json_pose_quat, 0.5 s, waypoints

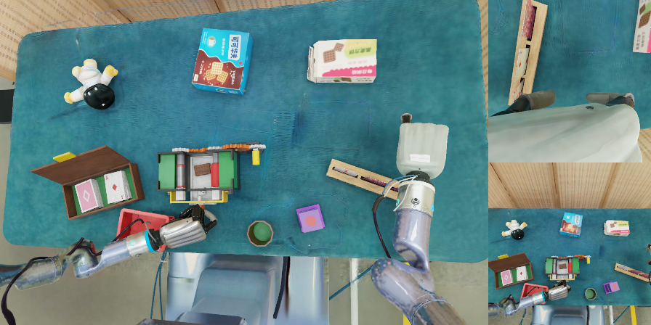R 453 -459 158, 15 6 -99, 99 -9 14, 40, tips -6 95 118, -20 137 140, -25 92 89, -46 87 89, -60 89 72. L 299 34 40, 34 -12 -93, -13 -99 8, 14, tips 22 96 107, 48 121 130, 43 85 81, 56 87 66, 71 88 55. Camera 342 -253 906, 10 19 -98, 1 -98 -19
{"right": {"position": [0.453, -0.459, 0.158], "rotation": [0.029, 0.733, 0.675, 0.075], "gripper": 0.040, "thumb": [-0.006, 0.095, 0.118], "index": [-0.020, 0.137, 0.140], "middle": [-0.025, 0.092, 0.089], "ring": [-0.046, 0.087, 0.089], "little": [-0.060, 0.089, 0.072]}, "left": {"position": [0.299, 0.034, 0.040], "rotation": [0.053, 0.981, -0.055, 0.178], "gripper": 0.014, "thumb": [0.022, 0.096, 0.107], "index": [0.048, 0.121, 0.130], "middle": [0.043, 0.085, 0.081], "ring": [0.056, 0.087, 0.066], "little": [0.071, 0.088, 0.055]}}

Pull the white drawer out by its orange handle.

{"right": {"position": [0.454, -0.459, 0.157], "rotation": [0.028, 0.734, 0.675, 0.074], "gripper": 0.046, "thumb": [-0.006, 0.096, 0.116], "index": [-0.020, 0.135, 0.140]}, "left": {"position": [0.254, 0.033, 0.040], "rotation": [0.053, 0.982, -0.051, 0.176], "gripper": 0.000}}
